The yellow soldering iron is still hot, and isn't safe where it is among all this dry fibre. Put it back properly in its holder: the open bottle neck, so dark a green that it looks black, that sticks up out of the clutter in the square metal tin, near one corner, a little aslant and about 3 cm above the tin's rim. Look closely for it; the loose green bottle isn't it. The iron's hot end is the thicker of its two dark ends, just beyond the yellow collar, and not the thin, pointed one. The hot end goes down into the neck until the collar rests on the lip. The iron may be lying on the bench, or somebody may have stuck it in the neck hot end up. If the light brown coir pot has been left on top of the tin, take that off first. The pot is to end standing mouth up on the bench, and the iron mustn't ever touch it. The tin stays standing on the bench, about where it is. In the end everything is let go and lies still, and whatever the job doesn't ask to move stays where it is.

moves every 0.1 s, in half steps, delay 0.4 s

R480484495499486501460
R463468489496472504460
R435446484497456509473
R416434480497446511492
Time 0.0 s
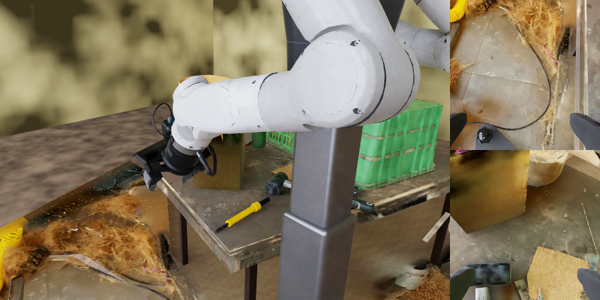C521 R558567523452582530550498587083e628512438 L468592437466581548581499559083e537515350

R401430479502444513500
R398434479506448511500
R392440474506450511500
R391442475507454510500
R388448475509458508500
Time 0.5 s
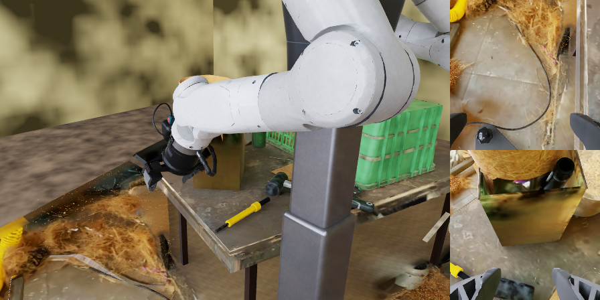C521 R541555518439579506514503599043e631512457 L468592437466581548581499559083e537515350

R386450474509460508500
R403460479509466505500
R422468486507474504500
R449478490504484501500
R465486494504490501500
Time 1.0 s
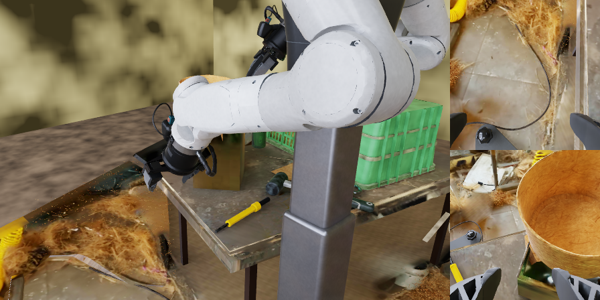C521 R514541510434574485474497597043e623514483 L468592437466581548581499559083e537515350

R483494497
R494498497
hold
hold
R494520497
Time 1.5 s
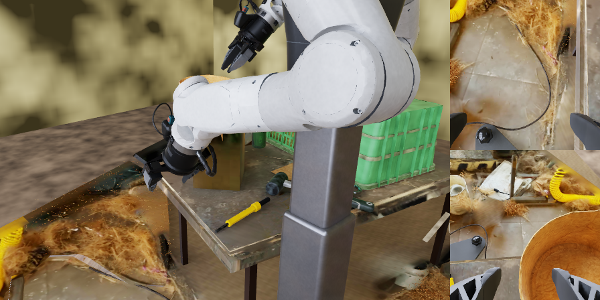C521 R502536508435573479461492592043e612514495 L468592437466581548581499559083e537515350

R487540496
R483564492
R479576491
R481566490497500497482
R487548493499500499482
R491528497500500500490
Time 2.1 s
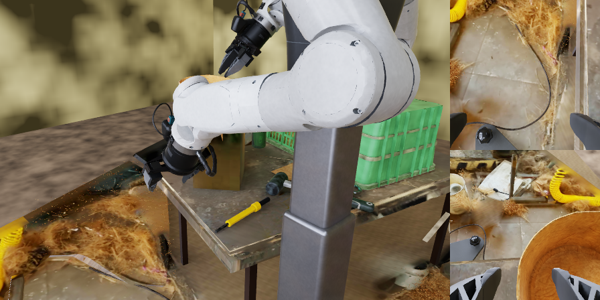C521 R499543508435573479461491592043e610516494 L468592437466581548581499559083e537515350

R494520497
R497512497500500500475
R499504499500500500475
R501502499500500500487
R500502500500500500494
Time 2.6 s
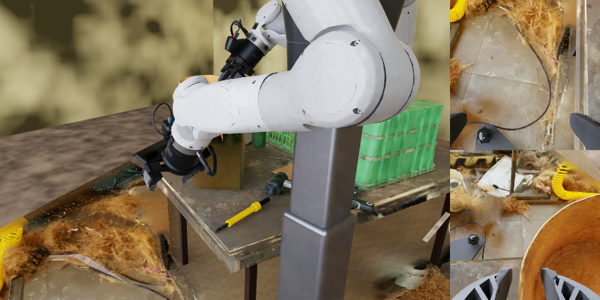C521 R496554506435573479461492592025e608519490 L468592437466581548581499559083e537515350

R500502500499500499494
R500502500499500499494
hold
hold
hold
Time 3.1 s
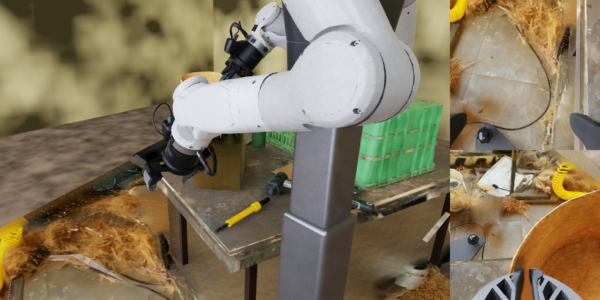C521 R496554506435573479461492592007e607519490 L468592437466581548581499559083e537515350

hold
R501484499
R501466499
R500440503
R499422507
R497426506
R496438504
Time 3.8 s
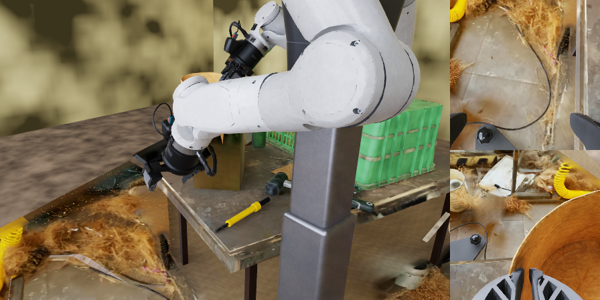C521 R496552505436574477461494592007e607519492 L468592437466581548581499559083e537515350

R497458503
R499470504
R500484503
R499492504
R500496503
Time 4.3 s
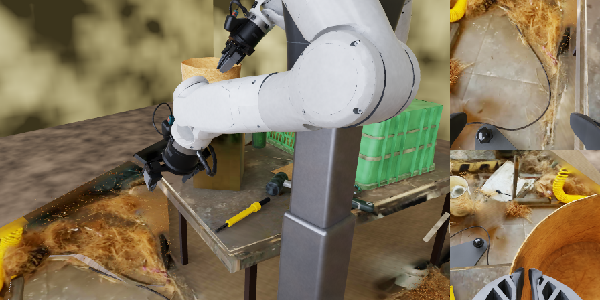C521 R496537506436574478461494592007e606516496 L468592437466581548581499559083e537515350

R500496503
R499496501
R499496501
R500496503
R500496503
R499496501
R499496501
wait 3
R517492522501508501494
R533488543499516501494
R555486575497528500494
R568484593496536499494
R576488603496538499494
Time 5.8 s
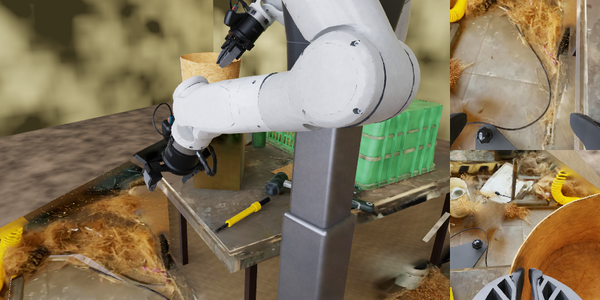C521 R496535507435573479462493592007e607515497 L468592437466581548581499559083e537515350

R575492600497538500494
R578502600496538499494
R577508599496538499494e531492482
R570522589496538499494
R561534578496538499494
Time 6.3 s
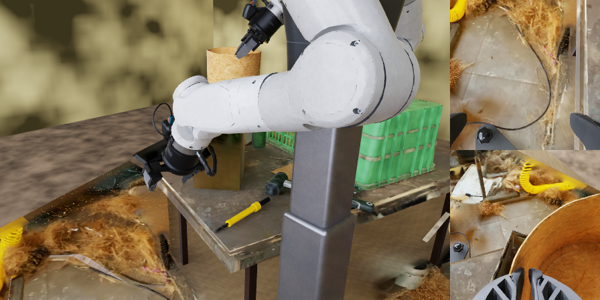C521 R512531529431573496490496599007e615514493 L468592437466581548581499559083e537515350

R545556554497524500494
R533570540500510500494
R520592519
R511604508
R504614496
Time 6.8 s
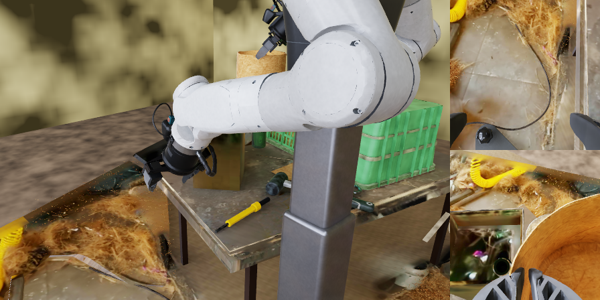C521 R526536549433573513518499598007e619515487 L468592437466581548581499559083e537515350

R503616497
R503616497
R503616497
R501612499
R500612497
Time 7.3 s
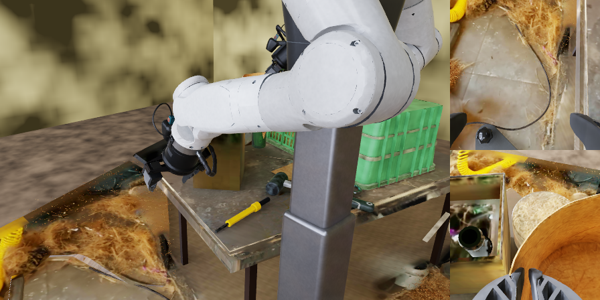C521 R530562553433573515521498598007e616520480 L468592437466581548581499559083e537515350

R500612497
R500614497
R501596499
R499576499
R499548501
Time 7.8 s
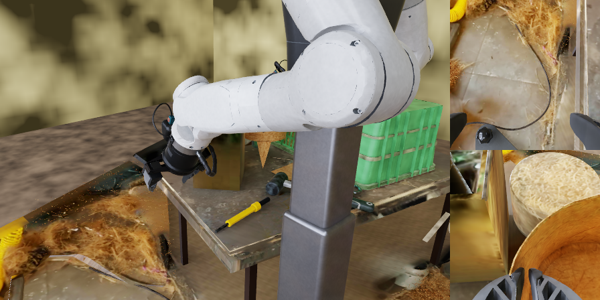C521 R530591553433573515520499598006e610523478 L468592437466581548581499559083e537515350

R499532499
R499514501
R497504500
hold
hold
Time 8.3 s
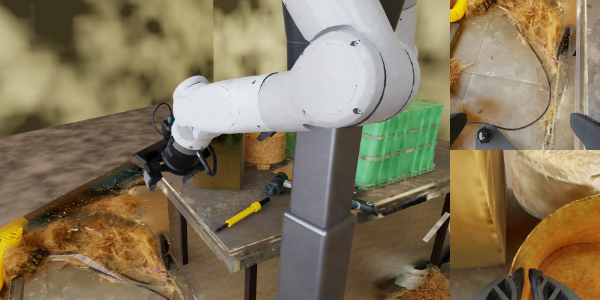C521 R530608553434573515521499598006e603525480 L468592437466581548581499559083e537515350

hold
R499504501
R499506501
R500508500
R499508499
R499508499
R500506500
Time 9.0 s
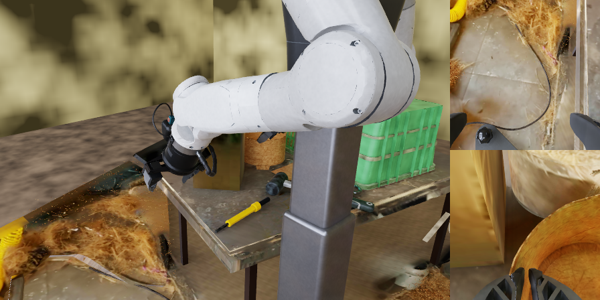C521 R530609553433573515521499598006e602525481 L468592437466581548581499559083e537515350

R500506500
R500506500
R500508500
R500508500
R501510499
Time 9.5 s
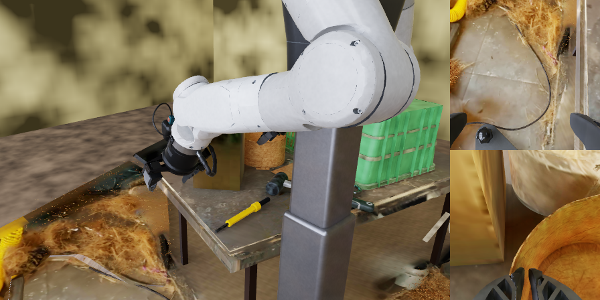C521 R530611553433573515521499598006e601525481 L468592437466581548581499559083e537515350

R500500500
R500500500
hold
hold
hold
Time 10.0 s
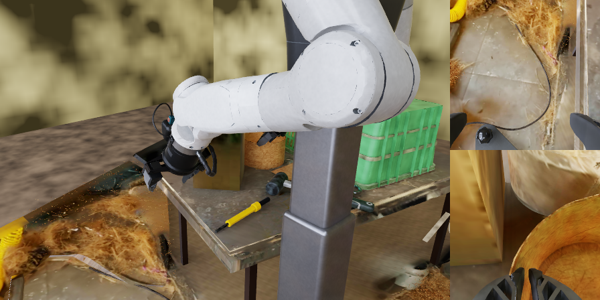C521 R530611553433573515521499598007e601525482 L468592437466581548581499559083e537515350

R501502499500500500519
R501502499500500500519
R501500499500500500515
hold
hold
hold
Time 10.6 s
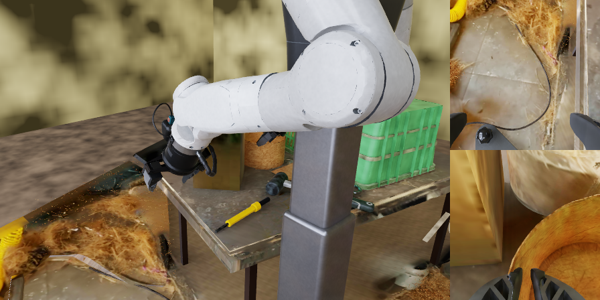C521 R530611553433573515521499598016e601525482 L468592437466581548581499559083e537515350

hold
R507478498500500500518
R511456497500500500518
R525426500501500501510
R537410499
R548404502
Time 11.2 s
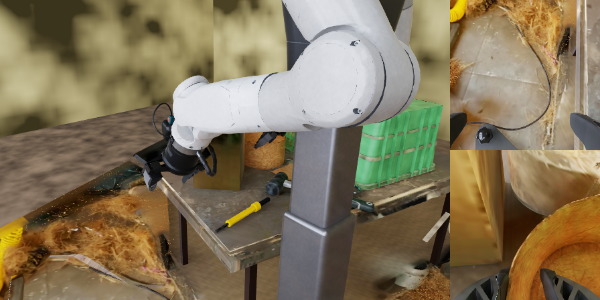C521 R530610552433573515521499598032e603525480 L468592437466581548581499559083e537515350

R554406502
R548422502
R538438504
R524460501
R518472501
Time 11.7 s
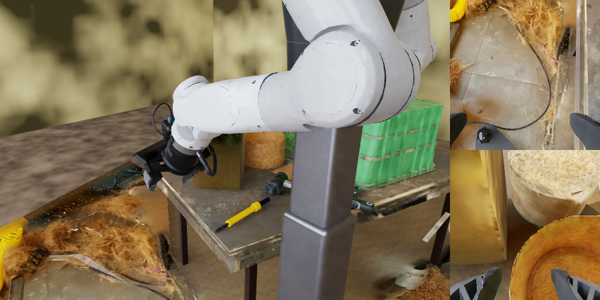C521 R539589552433572515521499598041e614522476 L468592437466581548581499559083e537515350

R508488500
R504496501
hold
hold
L519512512497516497460
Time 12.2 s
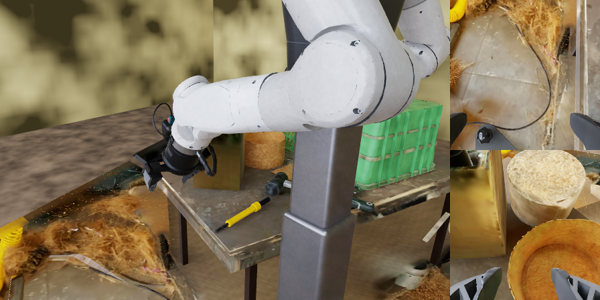C521 R545579552433572515521499598041e621519474 L468592437466581548581499559083e537515350

L537524525493532496460
L560540541489552495473
L577550552487566493493
L583552555490572493500
L582550554493572496500
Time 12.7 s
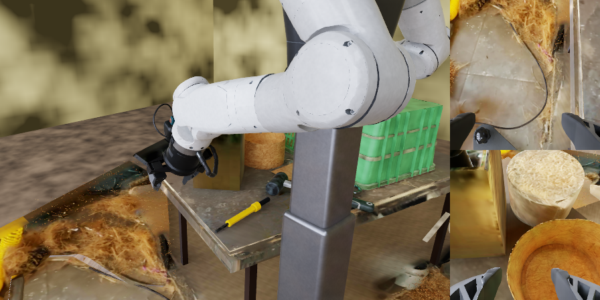C521 R545579552433572515521499598041e621519474 L471594440473583549587499550050e530516349

L582548554497572500500
L584546554500572500500
L586546552501572501500
L582544554504572501500
L569538544504560501500
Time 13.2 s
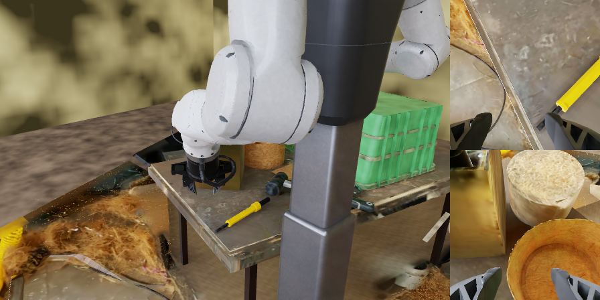C521 R545579552433572515521499598041e622519474 L493606454508587549599497489043e507521353

L554530539504546501500
L539520523503532500500
L524512515503520500500
L509508505501510501500
L506502503
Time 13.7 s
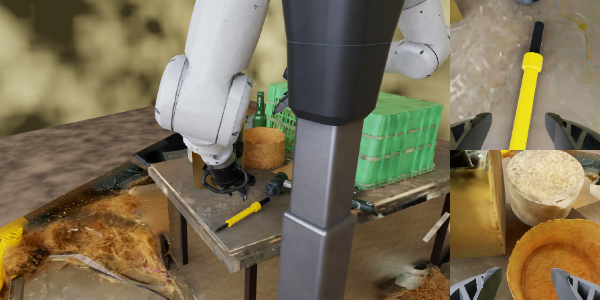C521 R545579552433572515521499598041e622519474 L512616466534585540578499437043e493525368

hold
hold
hold
L506516508
L512532517
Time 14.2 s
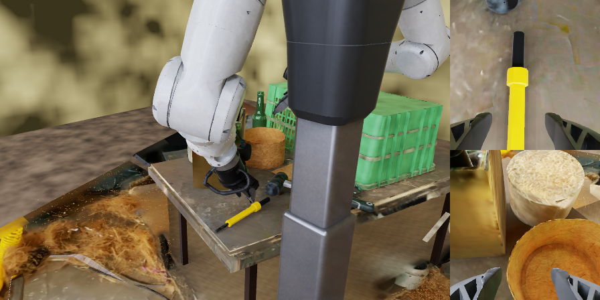C521 R545579552433572515521499598041e622519474 L515617468537585538572500430043e492527375

L516548521
L517558522
L516550518497500500485
L512538511497500500485
L504524507500498500492
L504516504
L501508501500500500471
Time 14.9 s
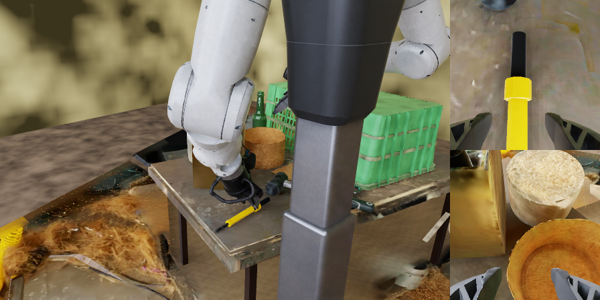C521 R545579552433572515521499598041e622519474 L520628473538585538571500430037e496529382

L500502503500500500471
L500502500500500500484
L500502500500500500484
L500502500500500500484
hold
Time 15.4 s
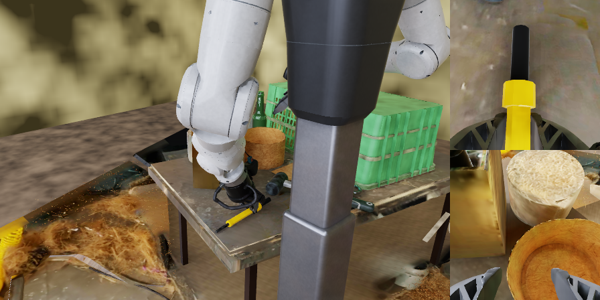C521 R545579552433572515521499598041e622519474 L521631475537585538571500430017e497529386

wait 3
L501472501
L503442506
L506414520513526515490
L505402530525552532490
L508396538530564540490
L506398539532568542490
L508400544532568545490
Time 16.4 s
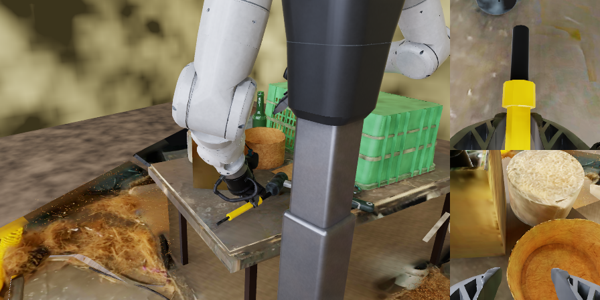C521 R545579552433573515521499598041e622519474 L521624475537585537569502428017e495529384

L507400548529566548490
L511398555528564549490
L507398562528562549490
L510400568525562552490
L510400573527560556490
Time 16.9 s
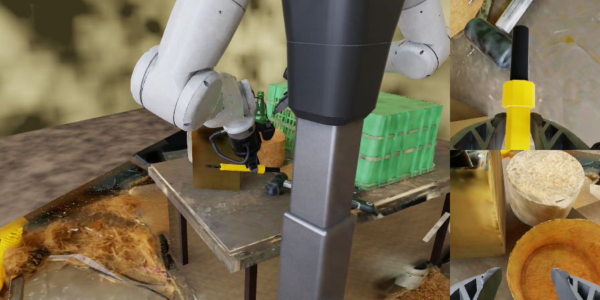C521 R545579552433573515521499598041e622519474 L522597485524588541504542409017e480523387

L511400580525556560490
L509404583524552562490
L510408590524548565490
L505416590524542570490
L507424593525534574490
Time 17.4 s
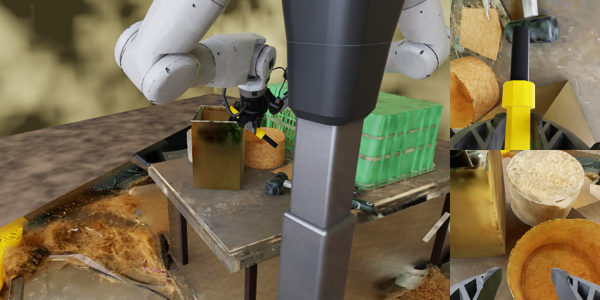C521 R545579552433573515521499598041e622519474 L523573503505585552436543436017e472515406

L505432593527528576490
L507452576524516562490
L501468559522506552490
L501484537516504535490
L499490524509502522490
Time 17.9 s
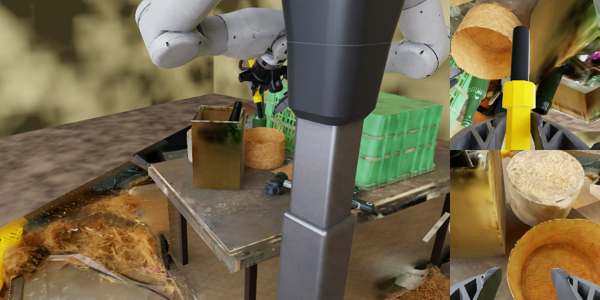C521 R545579552433573515521499598041e622519474 L526551526478565573404499472017e476505429

L496494513504500510490
L500496506
hold
hold
hold
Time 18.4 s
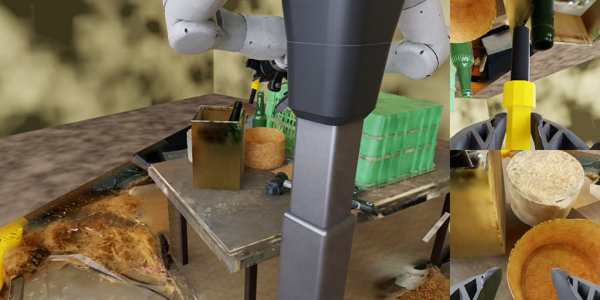C521 R545579552433573515521499598041e622519474 L526546536465547581407476474017e483500439

L487498510
L479494522
L467490532
L461490538
L465492530
L475494520
L489502509
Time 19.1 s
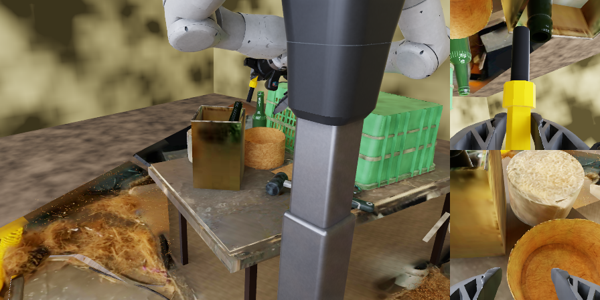C521 R545579552433573515521499598041e622519474 L524545539465547581407476474017e483499440

L492508503
L497510500
L499512499
L499508499
L501506499e503510494
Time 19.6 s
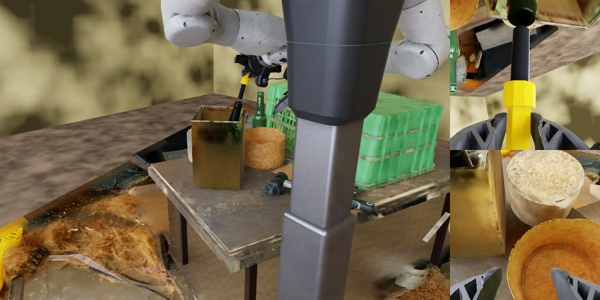C521 R545579552433573515521499598041e622519474 L517544544465546581407475474017e481497440

L501504499e503510494
hold
hold
hold
hold
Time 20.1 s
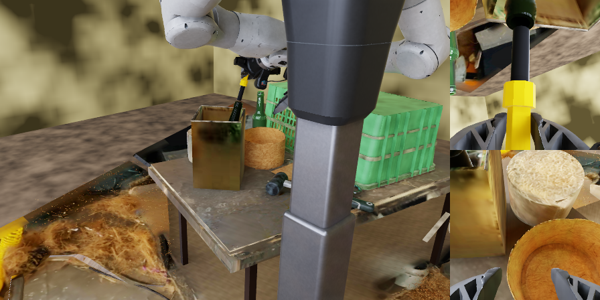C521 R545579552433573515521499598041e622519474 L517546544465546581407475474017e482498440

L499504499
L499508499
L497512497
L497514497
L499510499
L500506500
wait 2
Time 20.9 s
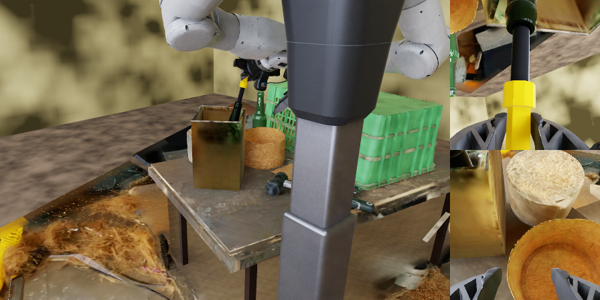C521 R545579552433573515521499598041e622519474 L517548544465547581407476474017e482499439

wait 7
L499506499
L496514499
L493524499
L490530499
L489534497
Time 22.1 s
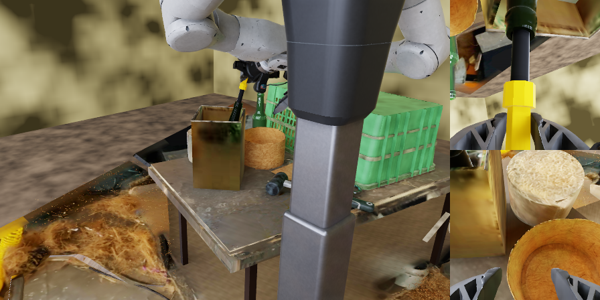C521 R545579552433573515521499598041e622519474 L517549544465547581407476474017e482500439

L489534497
L490528499
L490522499
L494514500
L496510499
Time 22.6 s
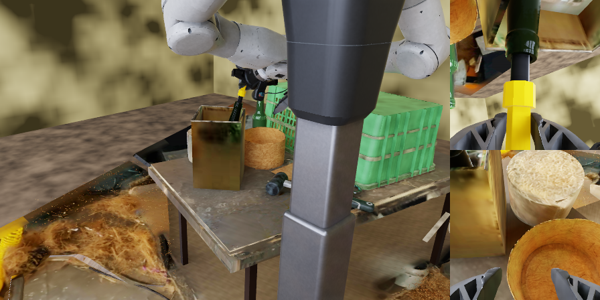C521 R545579552433573515521499598041e622519474 L515556543465546581407476474017e483501438

L499504499
hold
hold
hold
L500502500500500500515
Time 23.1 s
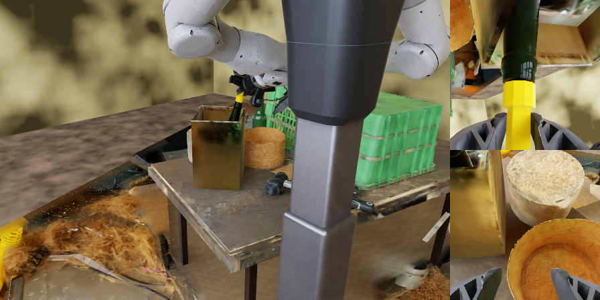C521 R545579552433573515521499598041e622519474 L514559543465547581407476474017e484502437

L500502500500500500515
L500500500500500500513
hold
hold
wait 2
L505496483500500500519
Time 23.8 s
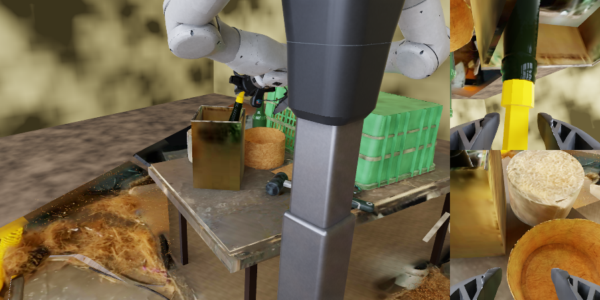C521 R545579552433573515521499598041e622519474 L514559543465546581407476474031e483503437

L511492469500500500519
L517488447499500501511
L523484433
L526486439
L520490450
L512494467
